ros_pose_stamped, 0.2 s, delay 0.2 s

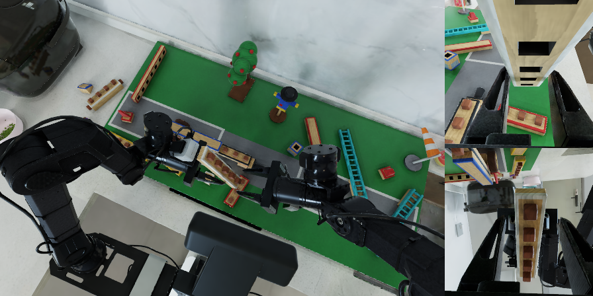R 274 -4 185, -8 85 -52, -99 -3 11, 49. L 276 53 187, 2 -100 -8, -100 -3 8, 31. Camera 179 19 740, 27 10 -96, 35 -94 0
right_pose: {position: {x: 0.2742, y: -0.0038, z: 0.1848}, orientation: {x: -0.607, y: 0.625, z: 0.382, w: 0.307}}
right_gripper: {position: 0.0491}
left_pose: {position: {x: 0.2758, y: 0.0529, z: 0.1871}, orientation: {x: 0.546, y: -0.490, z: 0.465, w: 0.495}}
left_gripper: {position: 0.0312}

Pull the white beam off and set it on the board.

right_pose: {position: {x: 0.2725, y: 0.0129, z: 0.1775}, orientation: {x: -0.608, y: 0.624, z: 0.386, w: 0.302}}
right_gripper: {position: 0.0499}
left_pose: {position: {x: 0.2760, y: 0.0531, z: 0.1868}, orientation: {x: 0.546, y: -0.490, z: 0.465, w: 0.495}}
left_gripper: {position: 0.0000}
